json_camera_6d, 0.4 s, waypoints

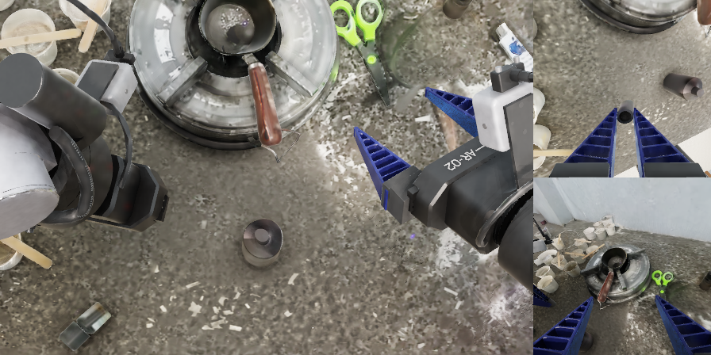R 115 -55 722, -57 -59 57, 82 -45 36, 80. L -124 31 802, 24 16 96, 95 17 -27, 21. Camera 870, 6 -26 -96
{"right": {"position": [0.115, -0.055, 0.722], "rotation": [-0.049, -0.669, -0.741, 0.817, -0.453, 0.356], "gripper": 0.080}, "left": {"position": [-0.124, 0.031, 0.802], "rotation": [0.206, -0.972, 0.112, 0.948, 0.170, -0.270], "gripper": 0.021}}

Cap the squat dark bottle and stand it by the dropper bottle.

{"right": {"position": [0.063, 0.016, 0.699], "rotation": [0.024, -0.588, -0.809, 0.432, -0.723, 0.539], "gripper": 0.052}, "left": {"position": [-0.099, 0.038, 0.765], "rotation": [-0.035, -0.975, 0.219, 0.745, -0.171, -0.644], "gripper": 0.000}}
